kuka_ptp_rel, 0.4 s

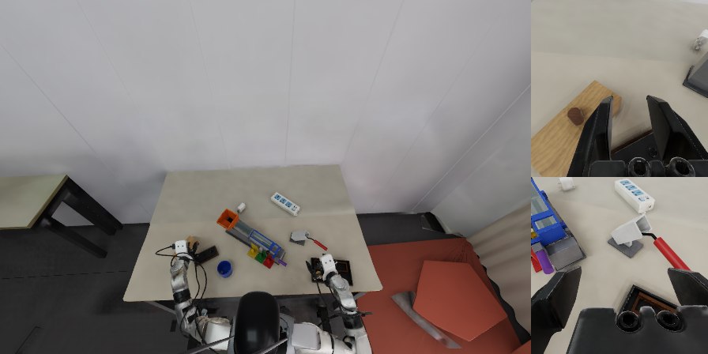R joints 9 -63 -22 -25 61 41 18, 290 -222 132, 79 38 -47, 43 -90 -1, 81. L joints -19 48 27 11 -32 51 -21, 363 359 104, 89 3 -46, 8 -99 8, 31. Camera -47 -39 1093, 65 4 -76, 3 -100 -3

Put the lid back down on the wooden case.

R: GRIP(80.4)
L: PTP_REL {A1 2.40, A2 -0.06, A3 1.40, A4 1.84, A5 1.41, A6 -1.06, A7 1.09}
L: GRIP(30.0)
